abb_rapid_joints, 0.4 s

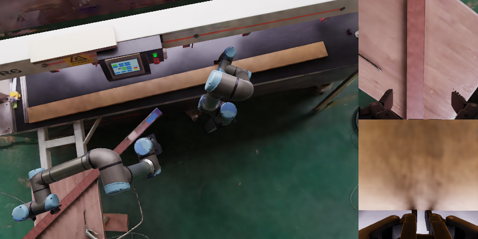R joints 47 -87 142 -154 -84 -33, 392 -459 2, 18 -2 -98, 16 99 1, 14. L joints 177 -72 80 -98 -90 -205, -106 932 220, 0 -1 -100, 92 38 0, 88. Camera -140 110 1701, 14 -6 -99, -38 -92 0
T_ROB_R: MoveAbsJ [46.9,-87.2,141.5,-153.7,-84.4,-32.7], vmax, fine, tool0;
T_ROB_R: g_MoveTo 14.4;
T_ROB_L: MoveAbsJ [177.2,-72.0,80.5,-98.3,-89.9,-204.5], vmax, fine, tool0;
T_ROB_L: g_MoveTo 87.6;

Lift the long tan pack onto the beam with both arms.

T_ROB_R: MoveAbsJ [46.1,-89.7,142.5,-149.3,-86.6,-32.5], vmax, fine, tool0;
T_ROB_R: g_MoveTo 14.3;
T_ROB_L: g_MoveTo 87.5;
